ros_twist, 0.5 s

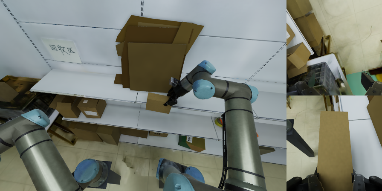R 383 -136 625, 1 46 -89, 99 -13 -6, 51. L 97 667 632, 20 43 -88, -92 40 -2, 87. Camera -56 1 1184, 65 2 -76, 7 -100 3

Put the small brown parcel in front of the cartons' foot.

right_twist: {linear: {x: 0.054, y: 0.017, z: 0.021}, angular: {x: -0.02, y: -0.02, z: 0.01}}
right_gripper: {position: 0.012}
left_twist: {linear: {x: 0.000, y: 0.000, z: 0.000}, angular: {x: 0.00, y: 0.00, z: 0.00}}
left_gripper: {position: 0.087}
